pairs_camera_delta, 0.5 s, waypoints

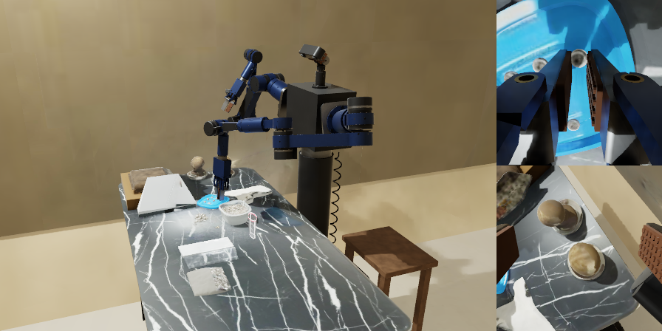R -125 -290 2317, -52 85 10, 21 2 98, 74. L -127 142 1995, -6 96 28, 64 26 -72, 10. Camera 847, 0 -94 -34

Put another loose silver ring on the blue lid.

R: position x=+0 y=+0 z=+0 | L: position x=+1 y=+4 z=+2 rotation rx=+0.4 ry=+0.0 rz=+0.2 grip=+11
